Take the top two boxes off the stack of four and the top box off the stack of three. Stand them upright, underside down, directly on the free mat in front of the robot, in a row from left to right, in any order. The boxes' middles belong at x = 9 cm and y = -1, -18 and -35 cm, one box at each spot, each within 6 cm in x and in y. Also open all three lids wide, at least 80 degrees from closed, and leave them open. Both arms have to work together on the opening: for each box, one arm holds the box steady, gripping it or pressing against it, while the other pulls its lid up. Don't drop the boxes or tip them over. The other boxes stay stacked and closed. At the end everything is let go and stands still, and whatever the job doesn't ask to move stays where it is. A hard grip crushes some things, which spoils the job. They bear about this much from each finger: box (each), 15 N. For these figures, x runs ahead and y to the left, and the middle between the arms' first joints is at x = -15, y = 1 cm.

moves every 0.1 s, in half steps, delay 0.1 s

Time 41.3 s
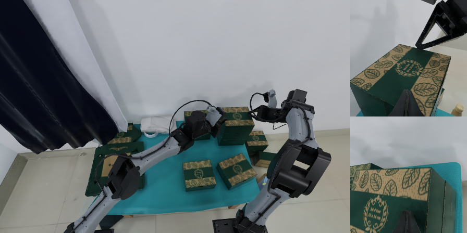C552 R584659377450562561584551517000 L555655367586514548549499413000

R573500493498522484500 L447546572497476512500
R563502495498518486500 L454542563499478510500
R543502497496514485500 L469528541499484508500
R526504499495508487500 L488514515501492506500
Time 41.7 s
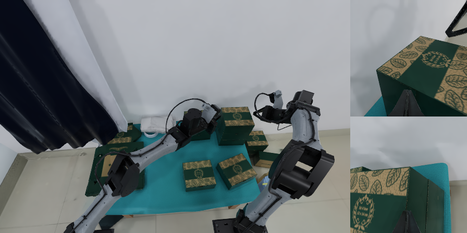C552 R591659377457563564587548511000 L548660376581519556557499418000

R516506498497506492500 L500504498
R510502499498504496500 L505500493
R504502498 L505502493
L503500494
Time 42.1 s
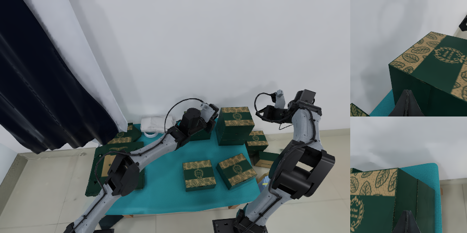C552 R593660377461566564589545508000 L547661377579519558559501419000

hold
hold
hold
hold
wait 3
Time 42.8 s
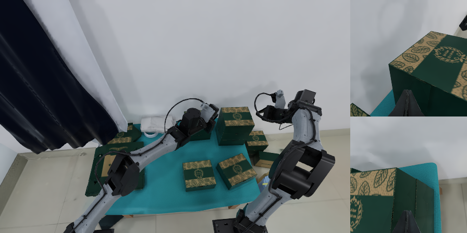C552 R594660377461566564589545508000 L547661377579520558559501419000

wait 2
L500496500
L500496500
L500494500
R494510497 L504502498
R492520497500496500500 L508510499
